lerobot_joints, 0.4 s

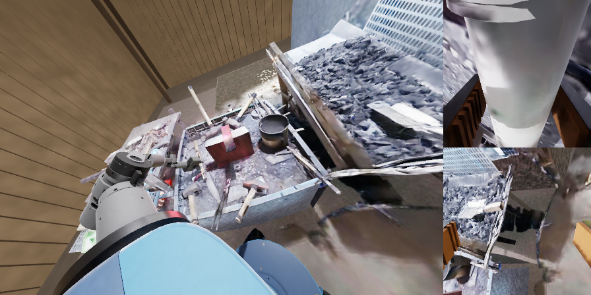R joints -82 6 114 -83 106 61, 430 -494 689, 78 2 -62, -40 -75 -53, 68. L joints 41 21 -37 150 27 -131, 348 799 48, 55 14 -82, -79 40 -46, 34. Base. Head 47 58. Camera 251 40 833, 29 64 -71, 64 -68 -35
{"right_j1.pos": -82.4, "right_j2.pos": 5.7, "right_j3.pos": 113.9, "right_j4.pos": -83.3, "right_j5.pos": 106.0, "right_j6.pos": 61.0, "right_grip.pos": 100, "left_j1.pos": 40.8, "left_j2.pos": 21.4, "left_j3.pos": -36.7, "left_j4.pos": 150.1, "left_j5.pos": 26.8, "left_j6.pos": -130.6, "left_grip.pos": 50, "forward.pos": 0.0, "left.pos": 0.0, "turn_left.pos": 0.0, "pan.pos": 47.0, "tilt.pos": 57.9}

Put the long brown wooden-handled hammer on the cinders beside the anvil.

{"right_j1.pos": -82.4, "right_j2.pos": 5.7, "right_j3.pos": 113.9, "right_j4.pos": -83.3, "right_j5.pos": 106.0, "right_j6.pos": 61.0, "right_grip.pos": 100, "left_j1.pos": 40.8, "left_j2.pos": 23.3, "left_j3.pos": -34.3, "left_j4.pos": 151.8, "left_j5.pos": 27.2, "left_j6.pos": -132.2, "left_grip.pos": 74, "forward.pos": 0.0, "left.pos": 0.0, "turn_left.pos": 0.0, "pan.pos": 47.0, "tilt.pos": 57.8}
